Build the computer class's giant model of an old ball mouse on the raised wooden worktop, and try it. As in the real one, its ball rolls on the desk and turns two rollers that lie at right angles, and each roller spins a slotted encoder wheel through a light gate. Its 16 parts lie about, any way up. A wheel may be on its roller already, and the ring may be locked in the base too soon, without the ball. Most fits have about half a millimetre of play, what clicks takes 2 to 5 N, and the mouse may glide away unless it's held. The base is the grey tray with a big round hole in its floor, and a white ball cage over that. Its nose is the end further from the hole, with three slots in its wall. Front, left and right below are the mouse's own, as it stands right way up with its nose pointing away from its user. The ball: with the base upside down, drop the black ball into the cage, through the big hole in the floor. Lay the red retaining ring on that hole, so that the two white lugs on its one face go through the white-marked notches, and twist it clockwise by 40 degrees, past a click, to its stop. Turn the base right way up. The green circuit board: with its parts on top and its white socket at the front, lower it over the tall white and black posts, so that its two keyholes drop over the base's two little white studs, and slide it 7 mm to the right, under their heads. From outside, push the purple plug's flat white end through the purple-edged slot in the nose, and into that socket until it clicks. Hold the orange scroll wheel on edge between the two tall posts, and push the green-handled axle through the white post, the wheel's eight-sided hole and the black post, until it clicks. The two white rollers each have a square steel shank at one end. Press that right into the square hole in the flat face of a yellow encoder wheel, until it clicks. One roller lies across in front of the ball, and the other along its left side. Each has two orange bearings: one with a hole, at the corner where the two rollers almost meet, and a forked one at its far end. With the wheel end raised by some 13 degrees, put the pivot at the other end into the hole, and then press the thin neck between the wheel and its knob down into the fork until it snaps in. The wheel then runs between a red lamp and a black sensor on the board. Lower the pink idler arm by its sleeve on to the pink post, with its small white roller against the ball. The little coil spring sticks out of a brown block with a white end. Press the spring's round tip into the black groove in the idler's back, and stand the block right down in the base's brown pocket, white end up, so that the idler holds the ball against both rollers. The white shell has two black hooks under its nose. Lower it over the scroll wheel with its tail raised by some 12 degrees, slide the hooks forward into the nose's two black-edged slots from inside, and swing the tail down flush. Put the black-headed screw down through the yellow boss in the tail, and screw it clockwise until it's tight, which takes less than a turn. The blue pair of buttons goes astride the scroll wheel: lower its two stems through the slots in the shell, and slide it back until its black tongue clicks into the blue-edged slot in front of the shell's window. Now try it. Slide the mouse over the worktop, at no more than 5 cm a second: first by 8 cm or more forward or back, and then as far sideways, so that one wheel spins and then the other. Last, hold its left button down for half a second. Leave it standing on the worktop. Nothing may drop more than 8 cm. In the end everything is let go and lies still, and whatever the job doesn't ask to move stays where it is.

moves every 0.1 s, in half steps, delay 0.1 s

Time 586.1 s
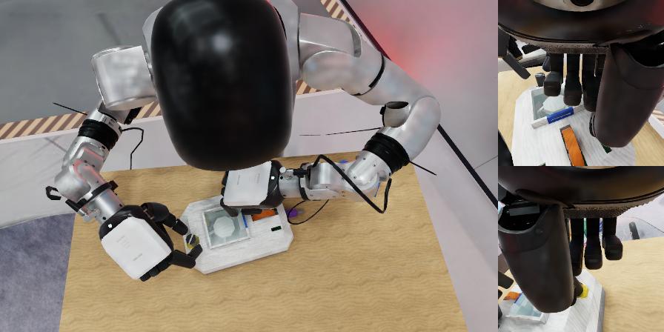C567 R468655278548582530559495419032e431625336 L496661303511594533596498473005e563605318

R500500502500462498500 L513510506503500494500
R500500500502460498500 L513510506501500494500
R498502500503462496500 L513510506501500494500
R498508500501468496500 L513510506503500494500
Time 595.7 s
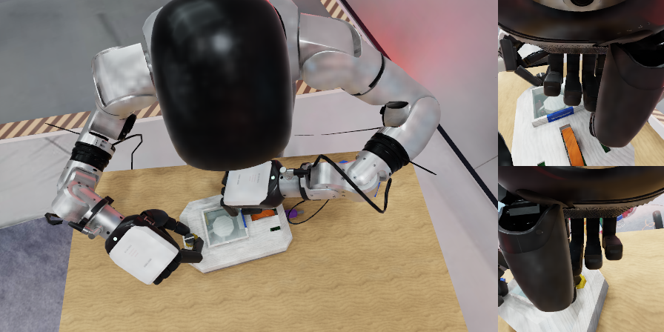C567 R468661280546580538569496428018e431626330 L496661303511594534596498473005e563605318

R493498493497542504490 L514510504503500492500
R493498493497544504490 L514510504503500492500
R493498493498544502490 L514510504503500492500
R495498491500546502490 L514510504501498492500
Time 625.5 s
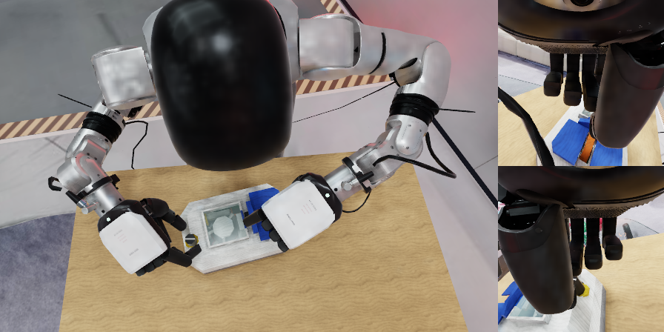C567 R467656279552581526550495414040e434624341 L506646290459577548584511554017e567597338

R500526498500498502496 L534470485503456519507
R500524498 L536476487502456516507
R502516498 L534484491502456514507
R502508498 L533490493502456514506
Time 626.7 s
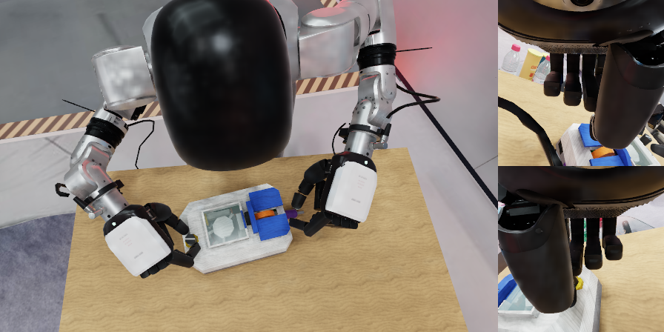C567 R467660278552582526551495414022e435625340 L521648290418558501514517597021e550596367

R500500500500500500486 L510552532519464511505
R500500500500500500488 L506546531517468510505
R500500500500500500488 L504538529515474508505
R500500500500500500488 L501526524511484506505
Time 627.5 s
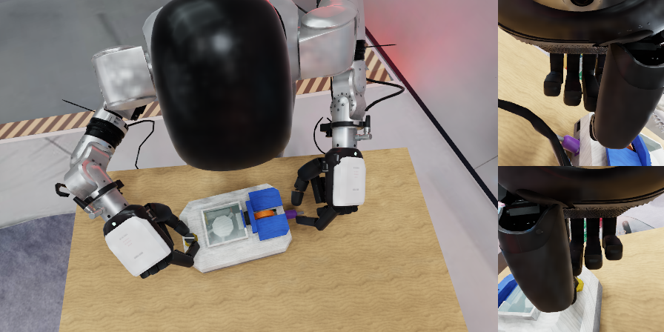C567 R467660278552582526551495414018e435625340 L523658294416551482482506598021e539598372

L499522522509488505505
L497522522511488506505
L498516518510492503505
L496510516506496503505
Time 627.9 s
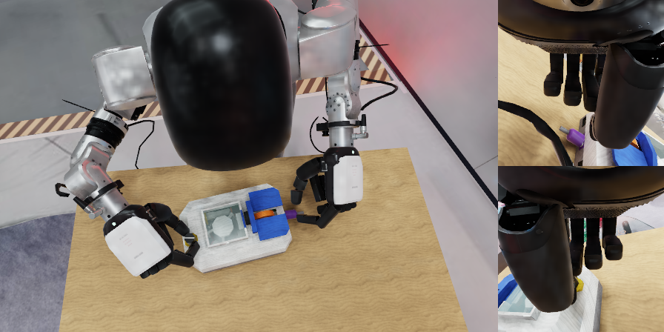C567 R467660278552582526551495414018e435625340 L524661296416550477475502597022e537598373

L494506513504498501505
L492504513504500501505
L492504513504500501505
L492502513504502501505
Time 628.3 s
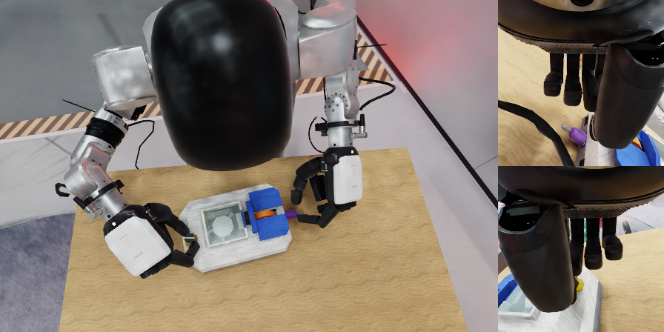C567 R467660278552582526551495414018e435625340 L524662296416549476473501596022e536599373

L495502509502502500505
L495500503502502500505
L498500502500500500505
L498500502500500500505
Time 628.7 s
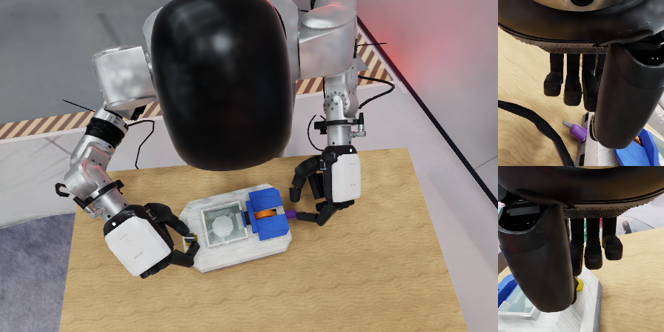C567 R467660278552582526551495414018e435625340 L524662297416550477474500597022e536598373

L500502502500500500505
L500500500500500500505
L502500500500500500505
L489502494500502500505
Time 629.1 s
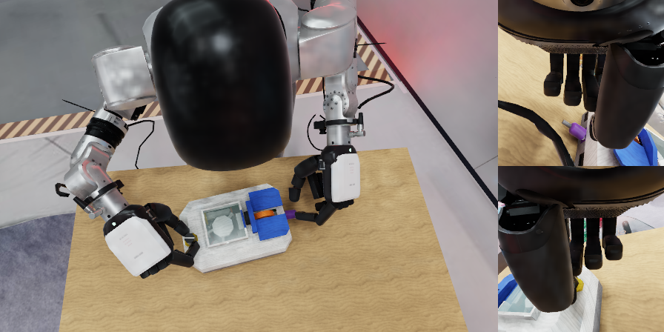C567 R467660278552582526551495414018e435625340 L523662297416550477474500597022e536598373

L475504488498506500505
L471504488500506500505
L475502492500504500505
L480500495500500502505
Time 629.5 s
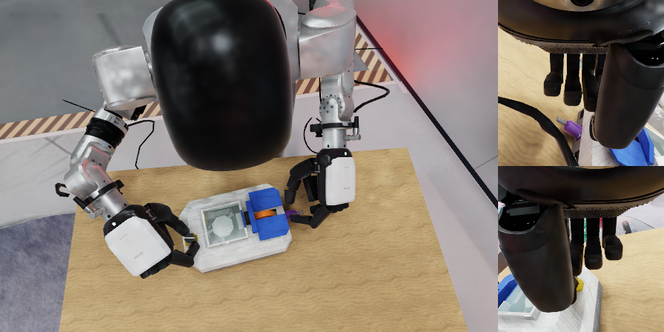C567 R467660278552582526551495414018e435625340 L520663296416550479476500597022e536599373

L483498494498500502505
L483498492498500500505
L483496492498500500505
R502500500 L485496492498502502505
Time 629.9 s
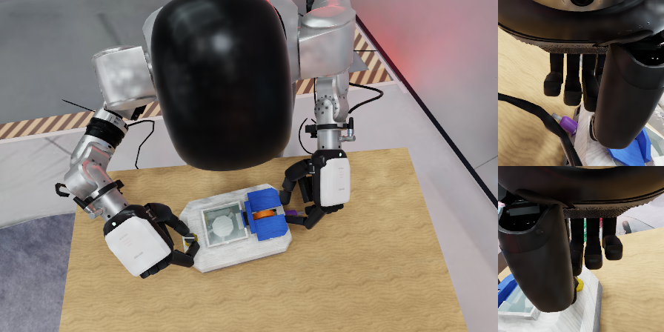C567 R467660278552582526551495414018e435625340 L518663296416549479476500597022e534600373

R504498501 L487494494498502502505
R506498503500498498490 L485494494497504504505
R508496503 L483492494497504504505
R510496503 L481490493497504506505
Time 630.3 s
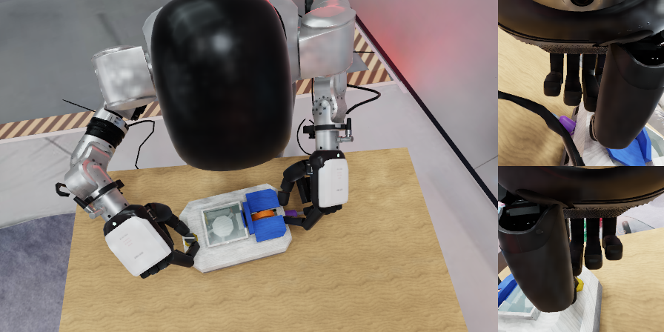C567 R467660278551582526551495414018e435625340 L517663295416550479476500597022e534600373

R512496504499496496490 L479488493497504506505
R514494504499496494490 L475486492495506505505
R514494504499496494490 L473486492495506507505
R516492504499496494490 L473486492495506507505
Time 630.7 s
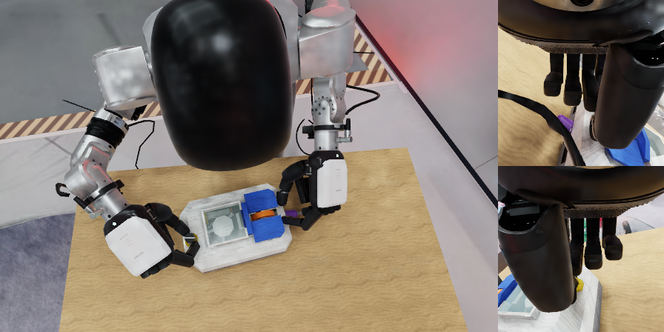C567 R467660278552582526551495414018e435625340 L516663295415549479476500597022e534600373

R518492504499494494490 L471484492495508507505
R518492504499494494490 L471484492495508507505
R516492504499494494490 L471484492495508507505
R512494504499496496490 L479488493495506505505
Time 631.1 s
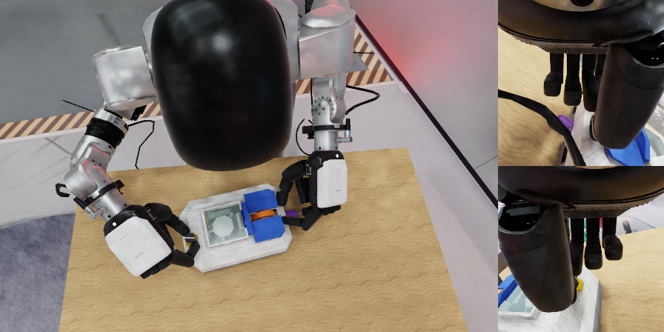C567 R467660278552582526551495414018e435625340 L516663295415549479476500597022e534600373

R508496501498498498490 L485492494495504503505
R502496500 L492496497498502502505
R498498500500500500490 L500498500498502500505
R498498500 L504498501498500500505
R498500500 L510500501500500500505
R498500500500500502490 L512500502500500500505
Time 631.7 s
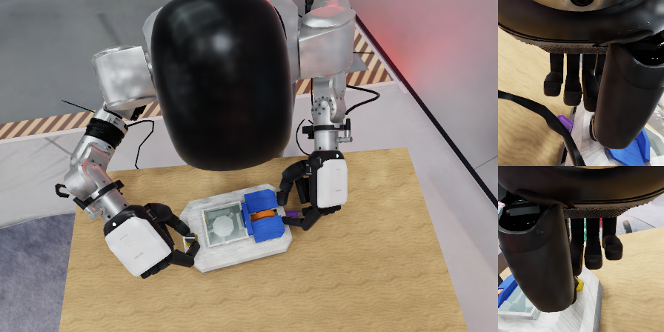C567 R467660278552581526551495414018e435625340 L516663295415549479477501597022e534600373

L516502502500500500505
L522502503500498498505
L525504506
L522504503
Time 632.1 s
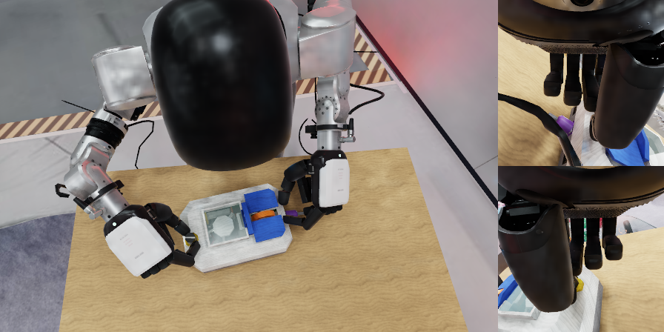C567 R467660278552581527551495414018e435625340 L517662295415548480478501598022e535600373

L518504502
L514504502
L514504502
L512504502
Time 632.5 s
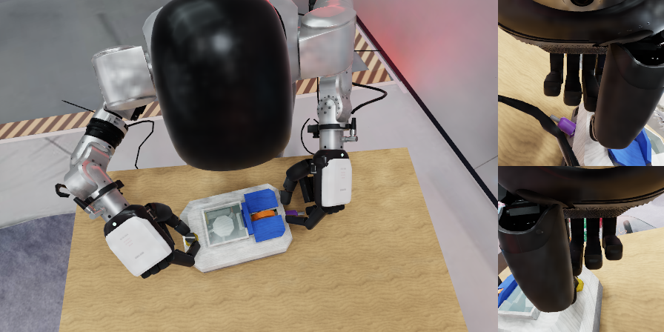C567 R467660278551582527552495414018e435625340 L518662296415548480478501598022e536600373

L512504502
L510504501
L508504501
L506502503
hold
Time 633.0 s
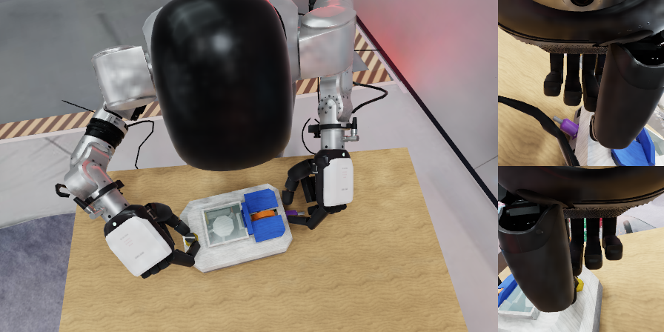C567 R467660278551582527552495414018e435625340 L519662296415549479477501597022e536600373

hold
hold
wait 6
R498500500
R492500499
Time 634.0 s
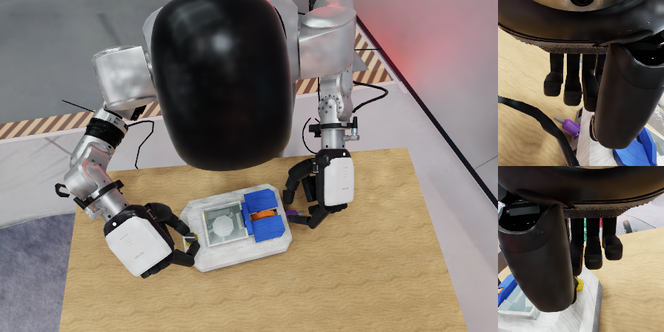C567 R467660278551582527552496414018e435625340 L520663296416549479476501597022e536599373

R488500496
R484500496
R482500496
R482500496
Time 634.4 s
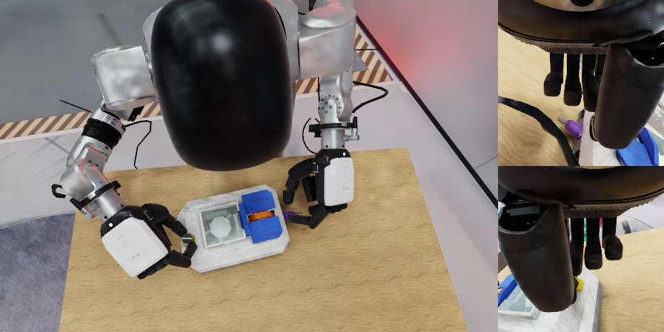C567 R465660278551582526551496414018e434625339 L520663296416549479476501597022e536599373

R482500496
R482500496
R482500496
R480500495
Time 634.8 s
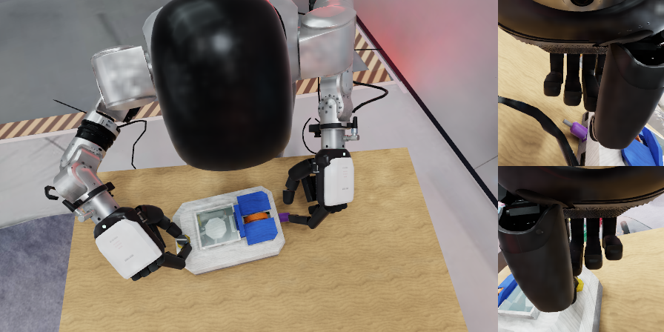C567 R463660277551582527551496414018e432624338 L520663296416549479476501597022e536599373

R480500495
R480500495
R480500495
R480500495
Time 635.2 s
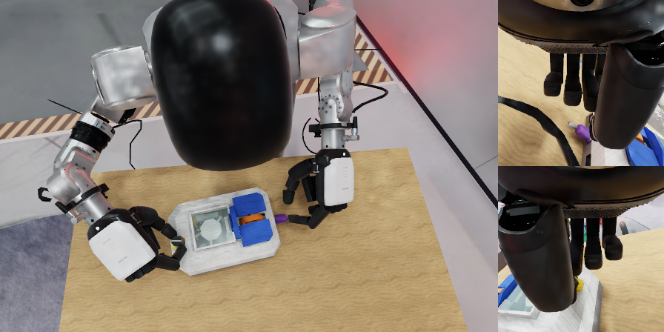C567 R460660277551582527552495414018e430624337 L520663296416549479476501597022e536599373

R478500495
R478500495
R478500495
R478500495
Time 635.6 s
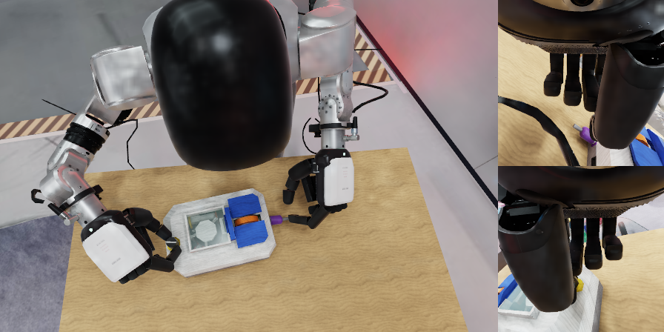C567 R458660276551581527552495415018e428623336 L520663296416549479476501597022e536599373

R478500495
R477500495
R477500495
R477500495
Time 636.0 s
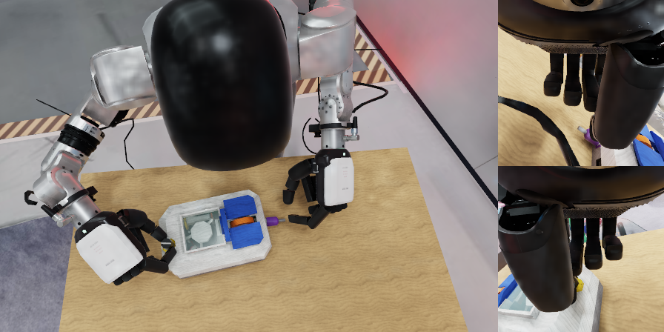C567 R455660275552581527552495415018e427622335 L520663296416549479476501597022e536599373

R477500495
R477500495
R477500495
R477500495
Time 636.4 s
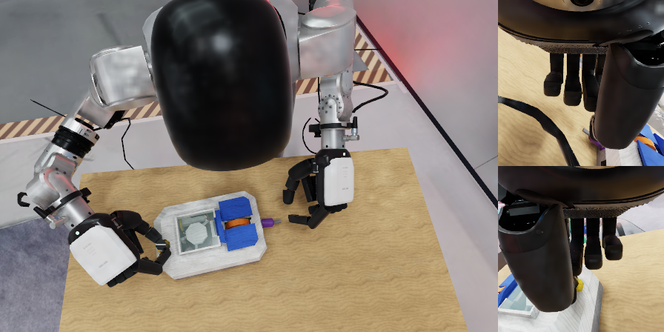C567 R452660275552581527552495415018e425622333 L520663296416549479476501597022e536599373

R475500494
R475500494
R475500494
R475500494
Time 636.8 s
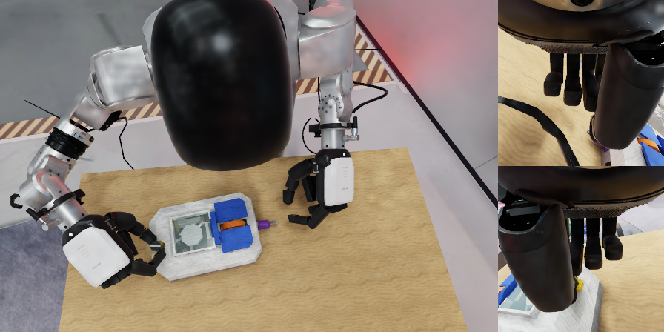C567 R450660274552581527552495415018e424621332 L520663296416549479476501597022e536599373

R475500494
R475500494
R475500494
R475500494
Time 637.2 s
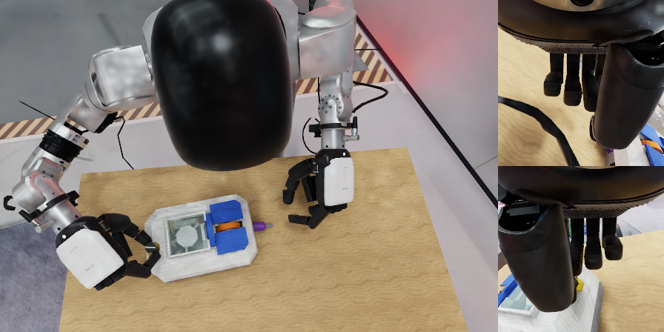C567 R447660273552581527552495415018e422620330 L520663296416549479476501597023e536599373

R473500494
R472500496
R472500496
R480498497
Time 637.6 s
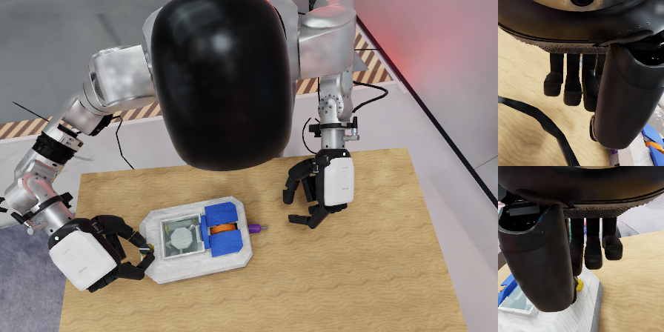C567 R444660272552581527552495415018e421619328 L520663296416549479476501597023e536599373

R486498498
R490498499
R490498499
R490498499
